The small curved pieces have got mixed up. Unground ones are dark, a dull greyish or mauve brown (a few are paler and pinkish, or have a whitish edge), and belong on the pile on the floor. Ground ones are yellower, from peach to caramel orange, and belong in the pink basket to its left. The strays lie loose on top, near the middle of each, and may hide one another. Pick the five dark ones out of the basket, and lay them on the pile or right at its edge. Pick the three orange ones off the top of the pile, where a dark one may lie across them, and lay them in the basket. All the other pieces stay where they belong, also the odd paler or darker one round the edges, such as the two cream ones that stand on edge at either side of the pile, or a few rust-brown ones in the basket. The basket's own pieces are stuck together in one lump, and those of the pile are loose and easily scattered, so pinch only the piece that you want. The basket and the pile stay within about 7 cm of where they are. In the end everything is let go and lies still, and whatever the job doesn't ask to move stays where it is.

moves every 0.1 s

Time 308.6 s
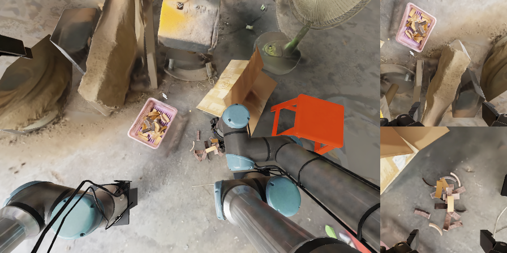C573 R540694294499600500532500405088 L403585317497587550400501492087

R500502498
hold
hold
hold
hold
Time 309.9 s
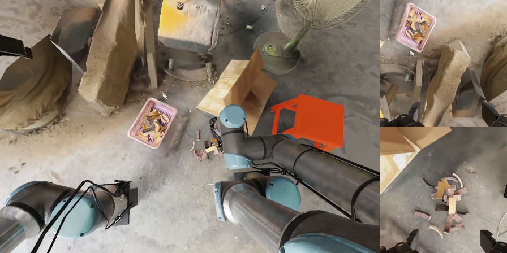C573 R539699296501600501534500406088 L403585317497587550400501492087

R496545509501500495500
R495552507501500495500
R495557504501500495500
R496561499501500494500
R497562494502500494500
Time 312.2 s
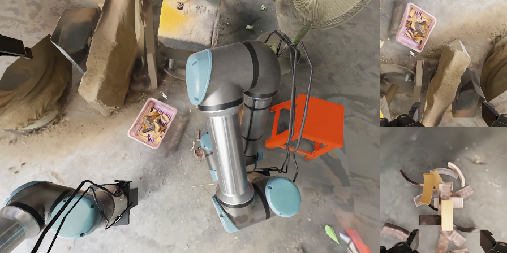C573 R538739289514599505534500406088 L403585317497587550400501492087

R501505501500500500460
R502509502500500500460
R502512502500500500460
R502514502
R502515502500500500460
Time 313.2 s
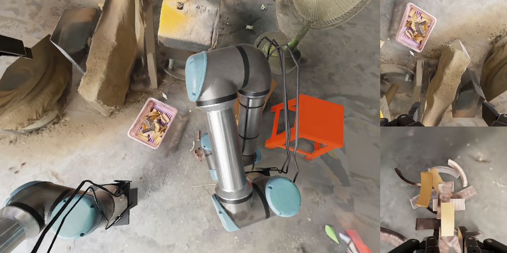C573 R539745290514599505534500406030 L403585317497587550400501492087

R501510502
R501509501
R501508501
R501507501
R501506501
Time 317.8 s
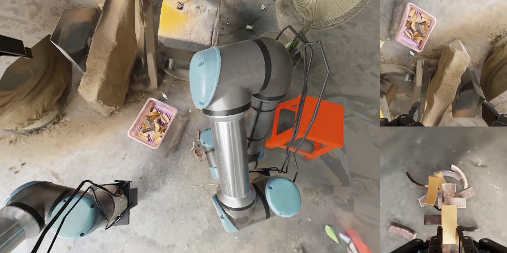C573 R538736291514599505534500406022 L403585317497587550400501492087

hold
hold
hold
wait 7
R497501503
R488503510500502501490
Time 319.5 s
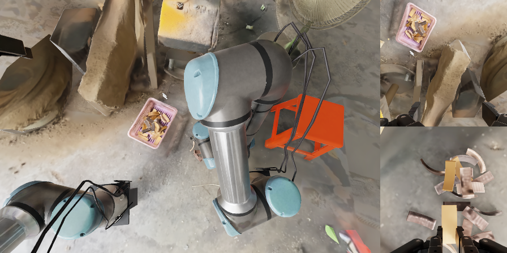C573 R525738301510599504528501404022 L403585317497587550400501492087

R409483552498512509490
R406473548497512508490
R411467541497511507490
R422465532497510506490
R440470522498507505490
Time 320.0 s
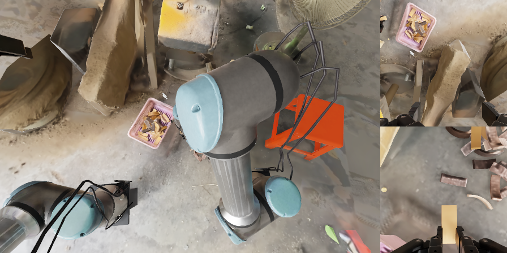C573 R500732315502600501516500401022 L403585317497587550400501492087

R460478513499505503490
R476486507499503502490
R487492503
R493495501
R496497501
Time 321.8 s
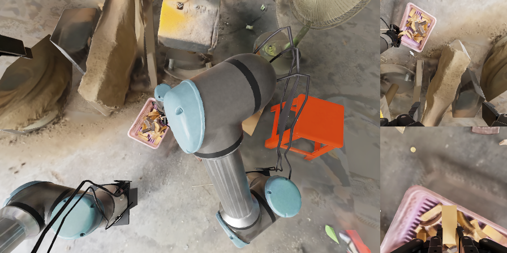C573 R471731336490599502503502400022 L403585317497587550400501492087

R425517560500511511490
R433515551499510509490
R445513541499508508490
R461510529499506505490
R476507517499503503490
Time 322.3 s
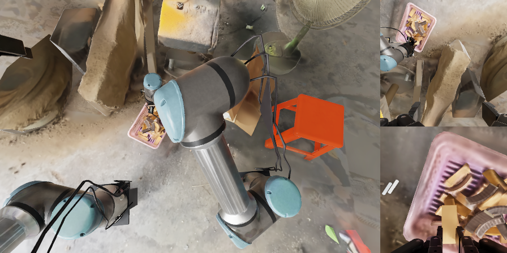C573 R453735350481598503493502400022 L403585317497587550400501492087

R488505509
R494504504
R498503501
R500503500
R500502499
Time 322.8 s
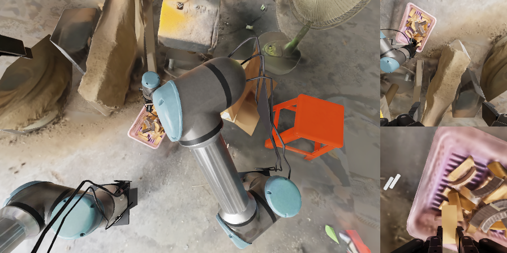C573 R450736352480598503492501400022 L403585317497587550400501492087

hold
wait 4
R500513499
R498539497
R497552496
R497546497
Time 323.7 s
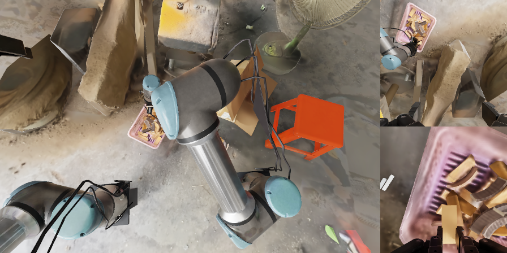C573 R450741352480598502492501400022 L403585317497587550400501492087

R498533498
R499519499
R499509500
R500503500
R500499501
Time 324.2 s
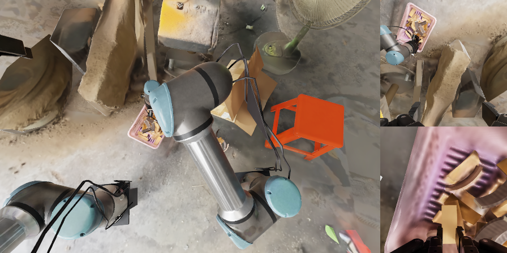C573 R449750351480598503492501400022 L403585317497587550400501492087

R500497501
R500496501
R500496501
R500496500
R500497501
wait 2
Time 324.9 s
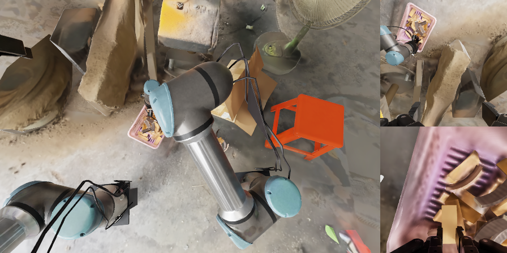C573 R449749351480598503492501400022 L403585317497587550400501492087

hold
hold
hold
R500501499500500500514
R500500499500500500509
R500500499500500500509
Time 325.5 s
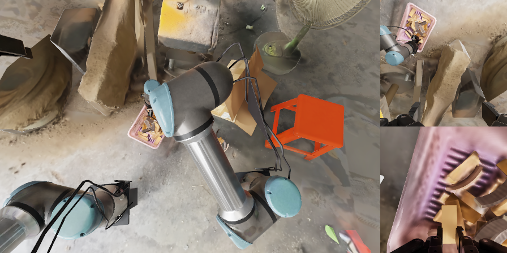C573 R449749351480598503492501400022 L403585317497587550400501492087

R500500500500500500509
R501494500500500500509
R501488500
R502487500
R502482500
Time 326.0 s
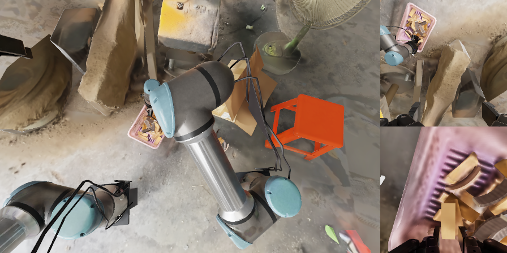C573 R449747351480598503492501400030 L403585317497587550400501492087

R503480500
R503482500
R502486500
R501491500
R500494500
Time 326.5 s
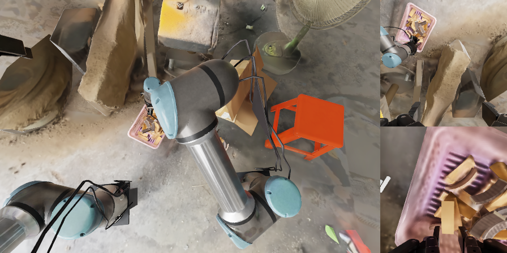C573 R450743351480598503492501400030 L403585317497587550400501492087

R500497500
R500498501
hold
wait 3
R500500498500502500500
R500500492498507498500
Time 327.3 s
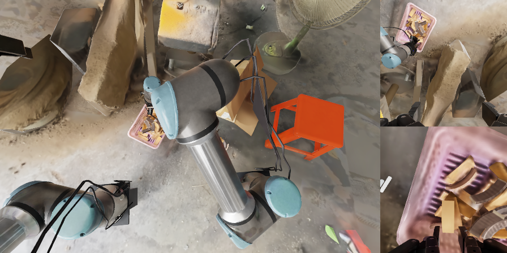C573 R450742351480598503492501400030 L403585317497587550400501492087

R501500483497514496500
R502499473495522493500
R504499465494529490500
R505498460493534488500
R507497457494537487500
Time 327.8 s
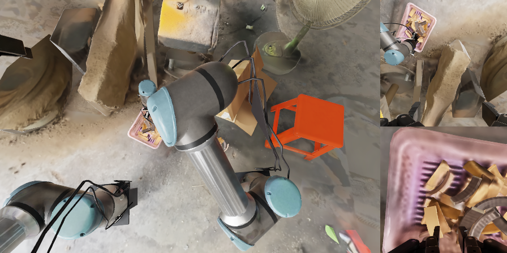C573 R451742344487599501472498404030 L403585317497587550400501492087

R507496458496536488500
R507496463497532489500
R506496471499525491500
R505497481499517494500
R503498488500510496500
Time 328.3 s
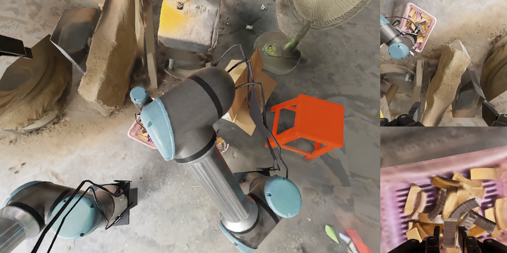C573 R453741333499600500442499419030 L403585317497587550400501492087

R502499494500505498500
R501500496
R501500498
hold
hold
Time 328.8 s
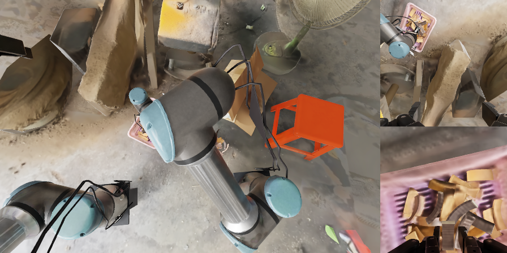C573 R453741332500600500439500421030 L403585317497587550400501492087

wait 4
R500508500
R500522501
R500530500
R500528500
R500520500
R500512500
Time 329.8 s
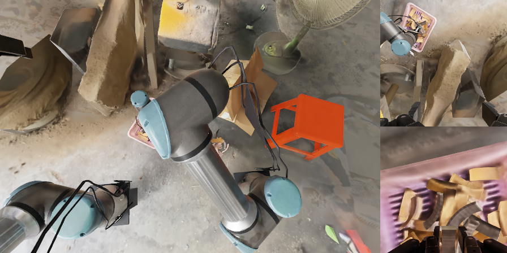C573 R453746332500600500439500421030 L403585317497587550400501492087

R500507500
R500504500
R500503500
R500502500
hold
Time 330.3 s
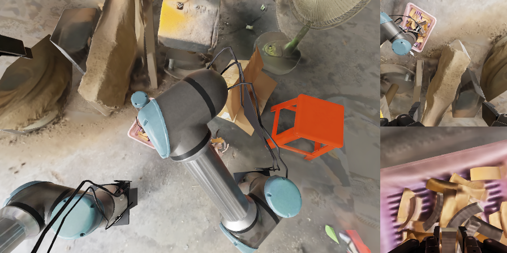C573 R453748332500600500439500421030 L403585317497587550400501492087

hold
hold
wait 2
R500499500500500500470
R500499500500500500470
R500499500500500500470
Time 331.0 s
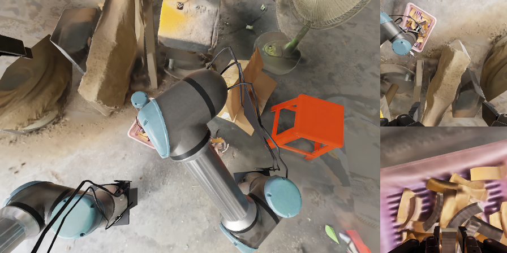C573 R453748332500600500439500421026 L403585317497587550400501492087

hold
R500493500500500500478
R500487500500500500479
R500481500500500500479
R501478500
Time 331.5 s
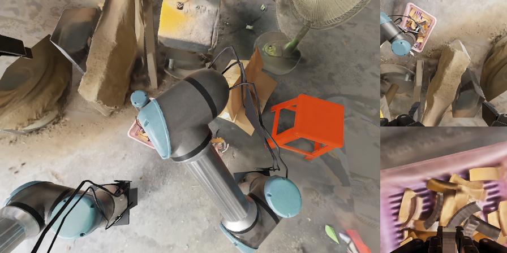C573 R453746332500600500439500421022 L403585317497587550400501492087

R501482500
R502481499
R503481499
R503484499
R505483498
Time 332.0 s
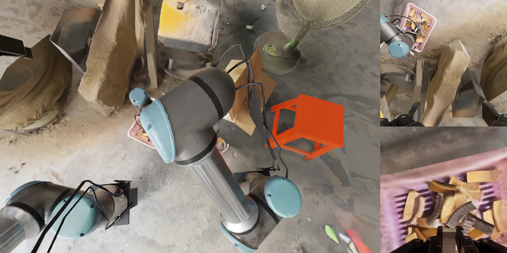C573 R453741332500600500439500421022 L403585317497587550400501492087

R507482497
R507486498
R508485497
R510484496
R508487497
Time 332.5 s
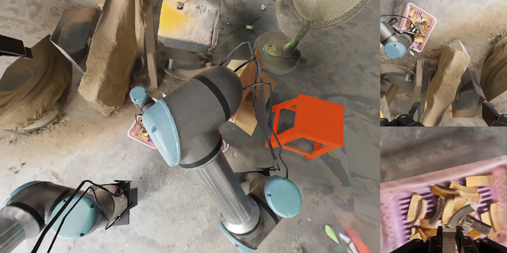C573 R455736331500600500439500421022 L403585317497587550400501492087

R510486496
R511485496
R509487497
R507490498
R504494499
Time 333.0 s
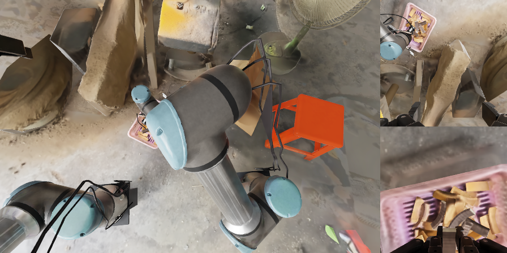C573 R458732330500600500439500421022 L403585317497587550400501492087

R502497499
hold
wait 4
R505501500500502500490
R521502497499508499490
R544504492499517499490
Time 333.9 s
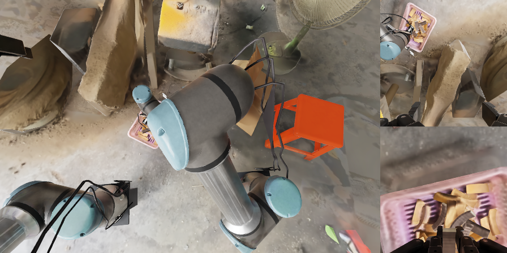C573 R460731329500600500438500421022 L403585317497587550400501492087

R571505484498527498490
R595504473498536497490
R614503460497544496490
R625500446497550495490
R598499454498540496490
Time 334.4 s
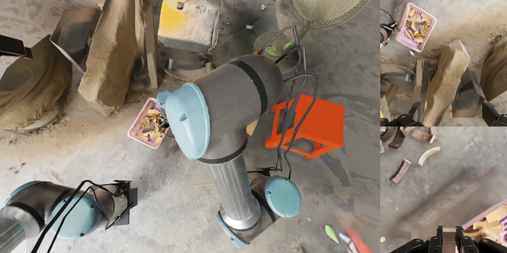C573 R489732321503600497413501451022 L403585317497587550400501492087

R597495444498542495490
R593492436498543495490
R593488428498545495490
R586486424498544495490
R572485430498539495490
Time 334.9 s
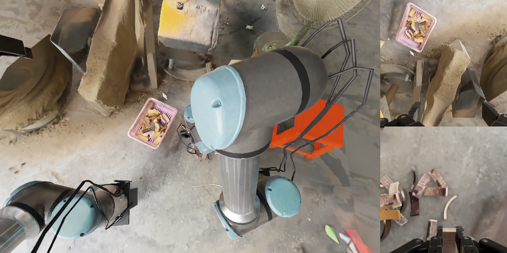C573 R517730302505600492400505493022 L403585317497587550400501492087

R553488444498529496490
R534491462499519497490
R519495478499511499490
R510497489500506499490
R505499495500503500490
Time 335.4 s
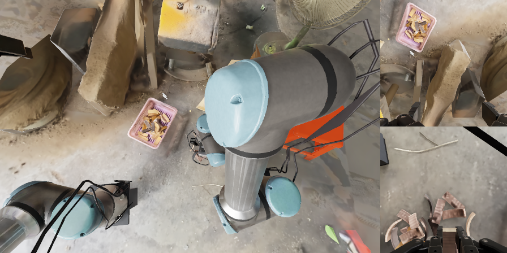C573 R528727290506599490401507513022 L403585317497587550400501492087

R502499498
hold
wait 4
R501506501
R505520501
R510539499
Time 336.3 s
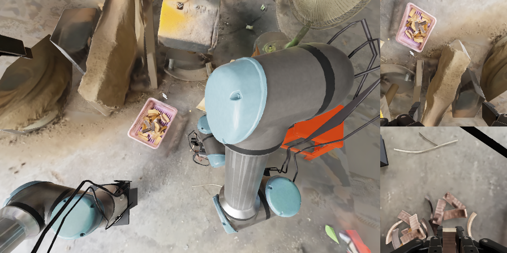C573 R528729290506599490401507515022 L403585317497587550400501492087

R516557496
R520567490
R521567485
R519555484
R514538487
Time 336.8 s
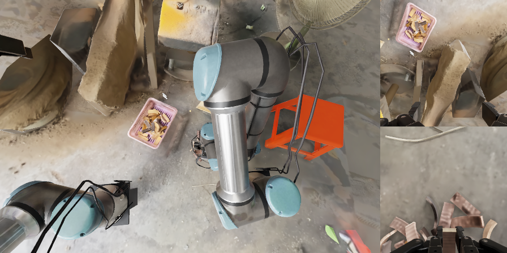C573 R533746288506599490401507515022 L403585317497587550400501492087

R509523491
R505512495
R503506497
R501503499
hold
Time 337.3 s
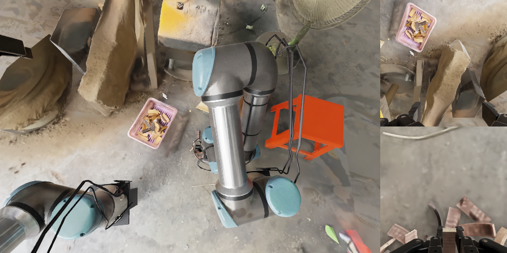C573 R535751286506599490401507515022 L403585317497587550400501492087

hold
R499498501
R499498500
R499498501
R499498501
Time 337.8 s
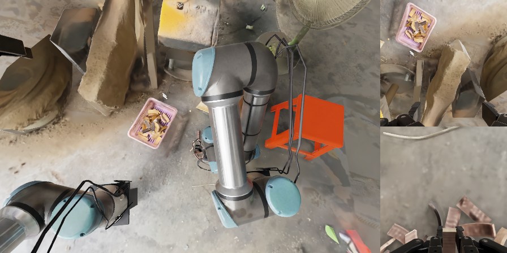C573 R535751286506599490401507514022 L403585317497587550400501492087

hold
hold
hold
hold
hold
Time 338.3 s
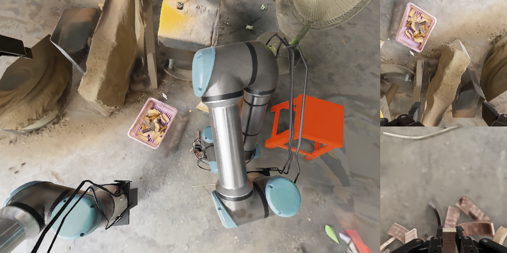C573 R535751286506599490401507514022 L403585317497587550400501492087

R500500499500501500514
R500500499500501500510
R500500499500501500510
R500500499500501500510
R500494500500500500510
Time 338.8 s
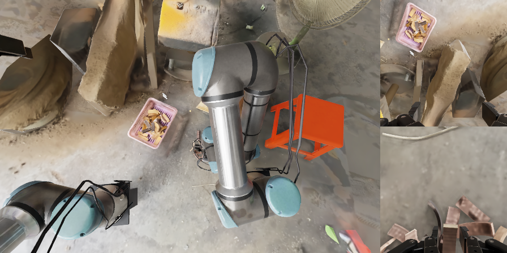C573 R535751286506599490401507515034 L403585317497587550400501492087

R500488501
R500487501
R499483502
R499481502
R499482502
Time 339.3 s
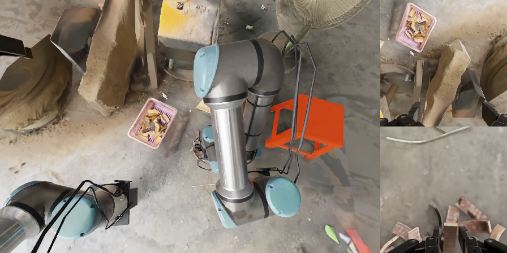C573 R535747286506599490401507515032 L403585317497587550400501492087

R499486502
R500491501
R500495501
R500497501
hold
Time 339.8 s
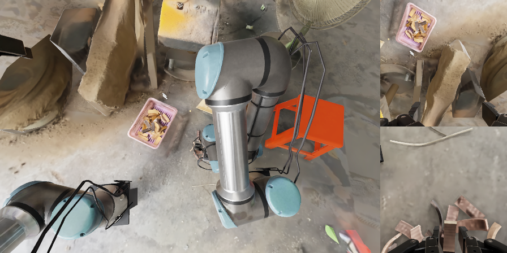C573 R535744286506599490401507515032 L403585317497587550400501492087

hold
hold
hold
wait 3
R501501501500501499500
R503501503500505498500
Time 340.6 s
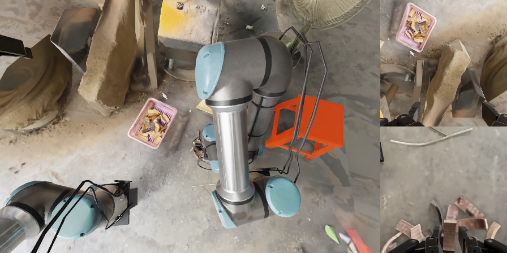C573 R535744286506599490401507515032 L403585317497587550400501492087

R507502507501510496500
R511503511502517494500
R516504515503523491500
R520504519505530489500
R524505523506535487500
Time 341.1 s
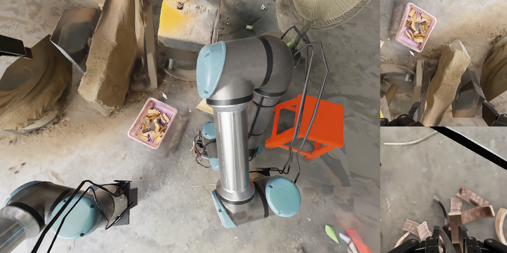C573 R538745290511599490407514533032 L403585317497587550400501492087

R527504526508539486500
R529504528509542485500
R531503529511544484500
R532502529512544484500
R532500529513544484500
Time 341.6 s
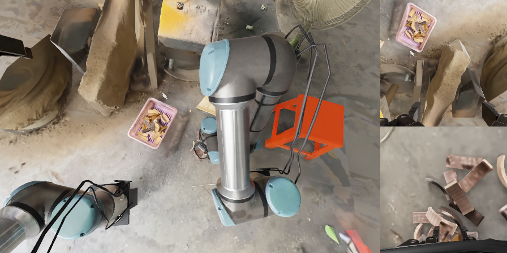C573 R547746298523597492433522571032 L403585317497587550400501492087

R531499528514542484500
R529498526514540485500
R526498524513536487500
R523498521512531489500
R519498517510525491500
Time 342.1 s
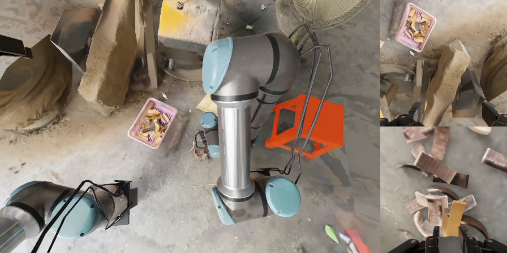C573 R555745305534594494466519592032 L403585317497587550400501492087

R514498512508518493500
R509499508505512496500
R505499505503507497500
R502500502501504499500
hold
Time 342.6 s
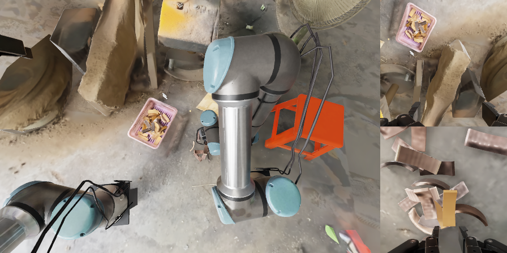C573 R558745308538592494482514597032 L403585317497587550400501492087

hold
hold
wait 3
R503507500497501502500
R508521498490504506500
R511527497487506508500
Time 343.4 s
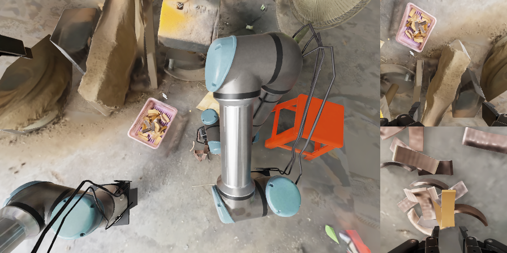C573 R559747308537593491484516597032 L403585317497587550400501492087

R510525497488505507500
R507518497491504505500
R504510498495502503500
R502506498497501501500
R501503498
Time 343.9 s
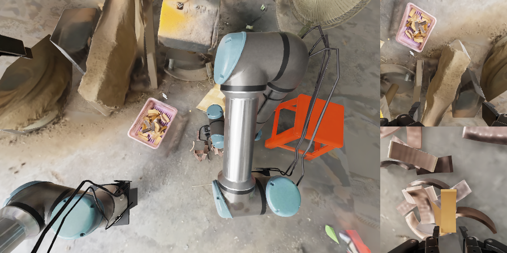C573 R561752308531593481487524596032 L403585317497587550400501492087

R501502498
hold
hold
hold
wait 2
R500499501501500500469
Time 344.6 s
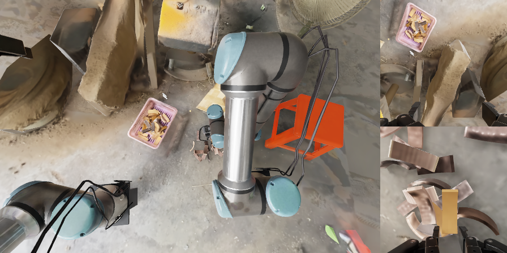C573 R561752307531593480487525596032 L403585317497587550400501492087

R500499501501500500469
R499499501500500500469
hold
R498493501500500500477
R498488502500500500479
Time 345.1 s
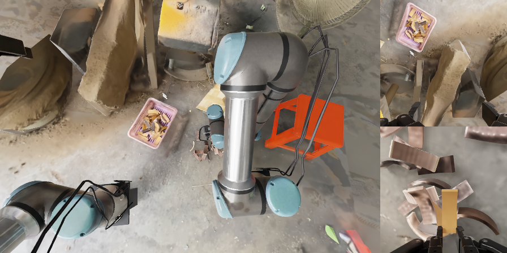C573 R561752307532593481487524596022 L403585317497587550400501492087

R498487502500500500479
R497484502500500500479
R497482502
R497484501
R497482501
